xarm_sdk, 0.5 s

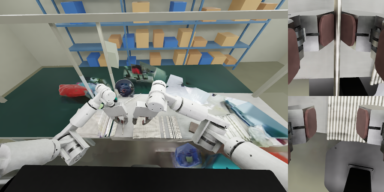R 453 53 160, 10 25 -96, 4 -97 -25, 61. L 510 203 41, 1 -16 -99, 5 -99 16, 18. Base. Camera 63 -2 886, 69 2 -73, 2 -100 -1
right.set_servo_cartesian([453.2, 52.7, 159.6, -165.6, -6.4, 0.8])
right.set_gripper_position(513)
left.set_servo_cartesian([510.2, 202.5, 40.6, 170.9, 0.0, 2.8])
left.set_gripper_position(154)
base.move(0.0, 0.0, 0.0)

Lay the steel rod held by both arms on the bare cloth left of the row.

right.set_servo_cartesian([453.5, 52.7, 159.5, -165.6, -6.5, 0.8])
right.set_gripper_position(529)
left.set_servo_cartesian([515.1, 228.4, 27.0, 175.7, 0.3, 2.5])
left.set_gripper_position(147)
